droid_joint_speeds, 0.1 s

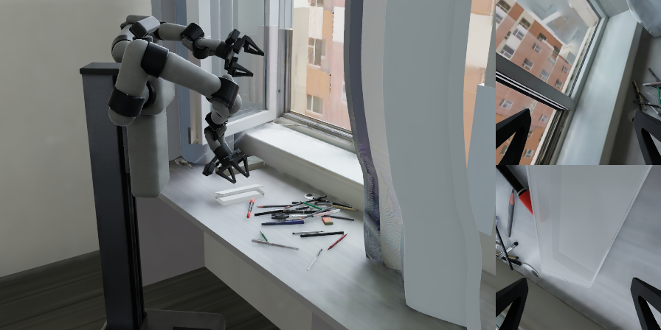R joints -68 -21 -107 -87 -57 -19 -84, 261 176 64, 57 -14 -81, -58 63 -52, 89. L joints -140 99 -113 -144 70 34 12, 316 175 474, 93 -14 -34, -34 -70 -63, 89. Camera 469 -1758 822, -9 94 -34, 100 9 0

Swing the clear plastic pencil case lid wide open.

[0.00, 1.25, -0.08, -1.02, -0.72, 0.96, 1.02, 0.00, 0.00, 0.00, 0.00, 0.00, 0.00, 0.00, 0.00, 0.01]
